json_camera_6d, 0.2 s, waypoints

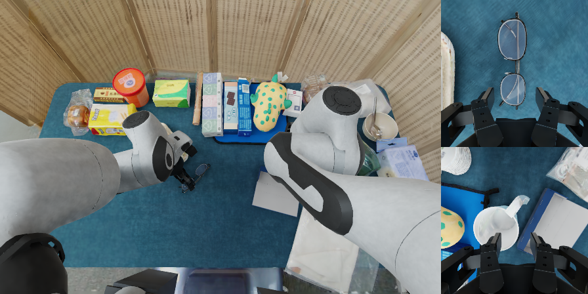R 214 16 740, -1 31 95, 17 94 -30, 40. L -121 120 821, 25 57 78, 68 47 -56, 56. Camera 845, 0 -37 -93
{"right": {"position": [0.214, 0.016, 0.740], "rotation": [0.986, -0.156, 0.066, 0.169, 0.938, -0.304], "gripper": 0.040}, "left": {"position": [-0.121, 0.120, 0.821], "rotation": [0.690, -0.671, 0.272, 0.681, 0.474, -0.558], "gripper": 0.056}}

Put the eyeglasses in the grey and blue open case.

{"right": {"position": [0.214, 0.016, 0.740], "rotation": [0.986, -0.155, 0.066, 0.168, 0.938, -0.304], "gripper": 0.040}, "left": {"position": [-0.120, 0.119, 0.831], "rotation": [0.688, -0.674, 0.269, 0.683, 0.475, -0.555], "gripper": 0.056}}
